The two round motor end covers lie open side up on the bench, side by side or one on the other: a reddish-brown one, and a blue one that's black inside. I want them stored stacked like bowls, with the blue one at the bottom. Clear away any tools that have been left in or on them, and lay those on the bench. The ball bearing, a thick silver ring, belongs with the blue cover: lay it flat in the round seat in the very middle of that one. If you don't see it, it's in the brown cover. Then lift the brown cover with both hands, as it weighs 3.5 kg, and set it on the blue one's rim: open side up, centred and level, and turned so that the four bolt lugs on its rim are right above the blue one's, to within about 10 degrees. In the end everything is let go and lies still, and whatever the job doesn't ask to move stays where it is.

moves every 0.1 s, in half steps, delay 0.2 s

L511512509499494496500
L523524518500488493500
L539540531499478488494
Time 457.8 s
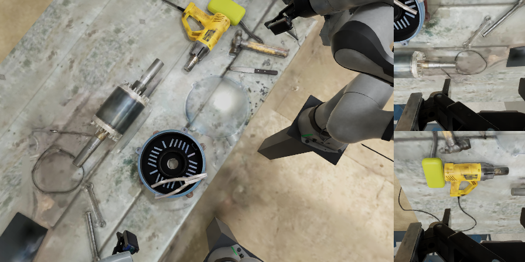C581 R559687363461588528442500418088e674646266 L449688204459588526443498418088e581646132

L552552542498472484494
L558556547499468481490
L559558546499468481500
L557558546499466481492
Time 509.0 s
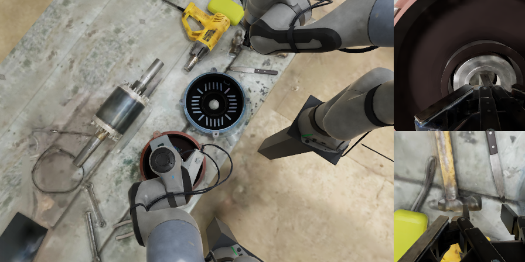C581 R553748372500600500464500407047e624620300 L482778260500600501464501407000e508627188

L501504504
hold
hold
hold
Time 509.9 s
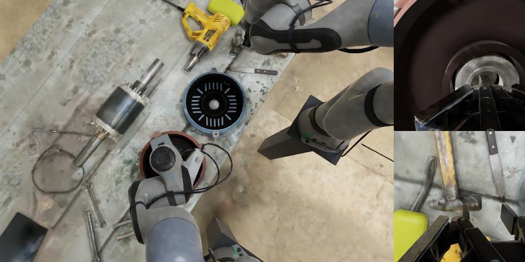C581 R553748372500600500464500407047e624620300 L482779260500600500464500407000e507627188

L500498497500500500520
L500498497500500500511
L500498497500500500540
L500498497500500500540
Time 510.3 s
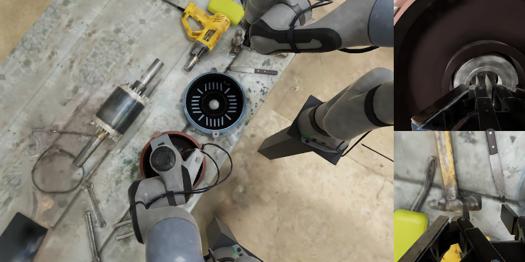C581 R553747372500600500464500407047e624620300 L482779260500600500464500407009e507627188

L500498497500500500540
L500496497500500500540
L500482497500500500540
L500466497500500500540
L500438497500500500540
L498410497498502501540
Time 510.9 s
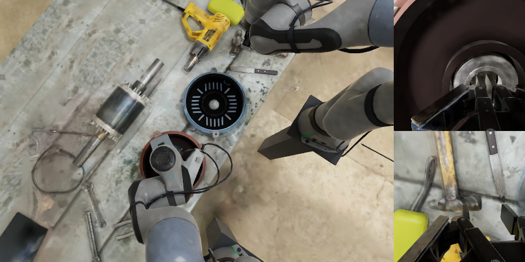C581 R553747372500600500464500407047e624620300 L482779260500600500464500407009e507627188

L491386491498504504540
L487370485497504507540
L487382482497504510540
L491398480497504510540
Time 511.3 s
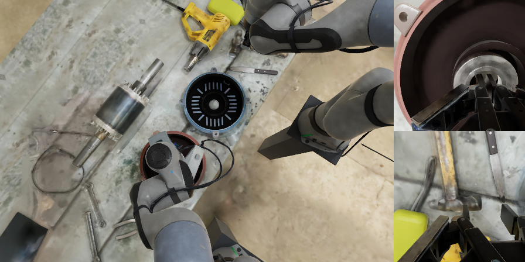C581 R553747372500600500464500407047e624620300 L484772263504600501465502406009e513625186

L497430482499504508540
L501456484500504503540
L505474487501504502540
L506484488500502500540
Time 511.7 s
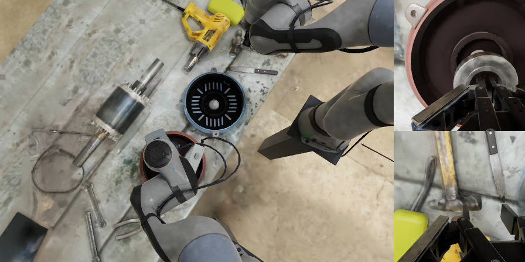C581 R553747372500600500464500407047e624620300 L482760262500600500465500406009e526621181

L506484488500502500540
L506484488500502500540
L505484489500502500540
L505484489500502500540
L505484489500502500540
L505484489500502500540
L505484489500502500540
L505482489500502500540
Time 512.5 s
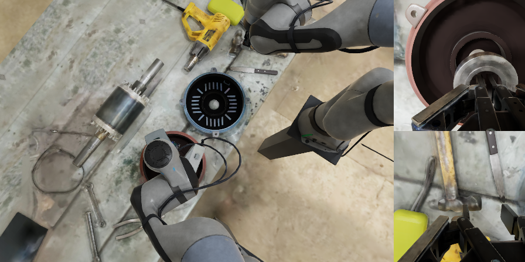C581 R553747372500600500464500407047e624620300 L482759261500600500464500407009e527621181

L500484490501502502540
L499486491501502504540
L499492491500500503540
L500496493500500503540
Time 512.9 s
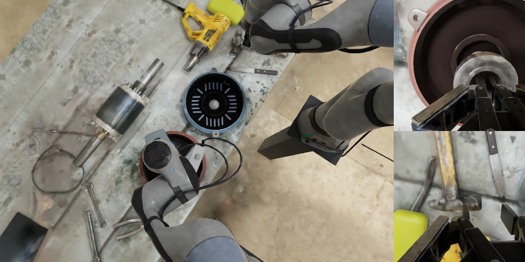C581 R553747372500600500464500407047e624620300 L483758261501600500464500407009e529621180

L498496494500500500540
L498496494501500502540
L497496495501500502540
L497496495500500503540
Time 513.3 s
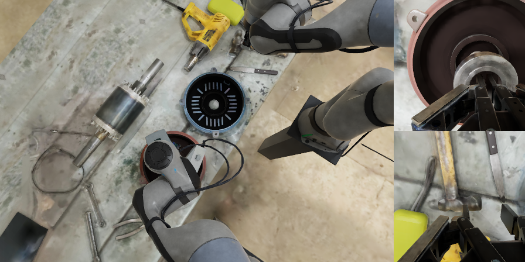C581 R553747372500600500464500407047e624620300 L483757261501600500463500407009e530621180

L497496495500500503540
L497496495500500503540
L497496495500500503540
L495496496500500503540
L495496496501500502540
L495496496501500502540
L495498496500500500540
L498498497500500500540
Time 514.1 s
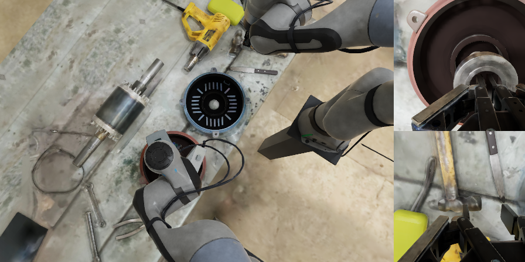C581 R553748372500600500464500407047e624620300 L483757261500600500463500407009e530621179

L498498497500500500540
L498500497500500500540
L510498518500500500540
L523498536500500500540
L537498560500500500540
L545498578500498500540
L549500590500496500540
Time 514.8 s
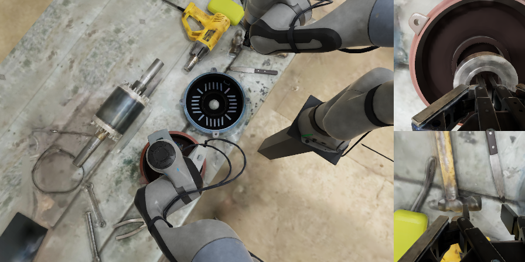C581 R553748372500600500464500407047e624620300 L485757262500600500462500407009e531621180

L553506600499496496540
L555512606500498493540
L556516607500498490540
L557518609500498490540
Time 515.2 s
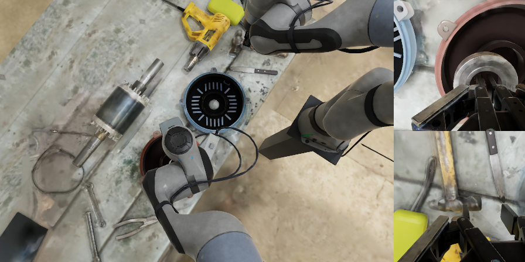C581 R553748372500600500464500407047e624620300 L492755271496600500462498407009e530621182

L557520609500496490540
L557520609499496491540
L557520609500496493540
L554520609500496493540
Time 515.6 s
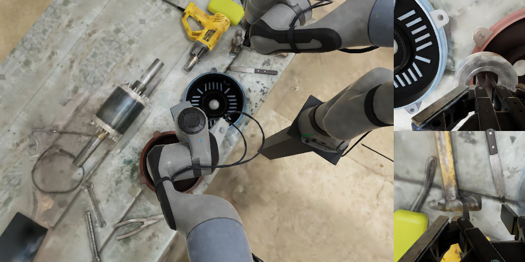C581 R553748372500600500464500407047e624620300 L500754283497600500462499408009e522623187

L553520607500496493540
L549522605498496494540
L549524605498496494540
L548528606498496497540
